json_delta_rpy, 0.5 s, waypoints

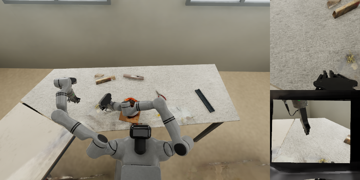R 350 299 134, 39 64 -66, 85 -52 0, 24. L 370 503 132, 12 9 -99, -8 -99 -10, 13. Camera -189 27 1196, 54 1 -84, 2 -100 0

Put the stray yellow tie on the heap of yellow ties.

{"done": true}
